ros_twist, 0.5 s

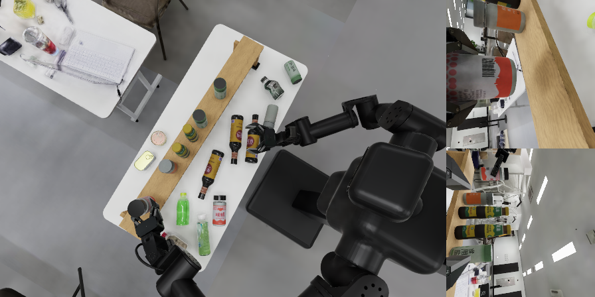R 401 -23 227, 83 50 27, 53 -85 -6, 90. L 608 413 255, 78 -41 -48, 47 88 1, 62. Camera 397 176 1124, 7 -12 -99, -86 -51 0

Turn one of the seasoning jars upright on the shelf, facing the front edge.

right_twist: {linear: {x: 0.044, y: -0.006, z: -0.003}, angular: {x: -0.21, y: -0.02, z: 0.32}}
right_gripper: {position: 0.090}
left_twist: {linear: {x: -0.067, y: -0.100, z: 0.032}, angular: {x: -0.09, y: -0.14, z: -0.21}}
left_gripper: {position: 0.041}
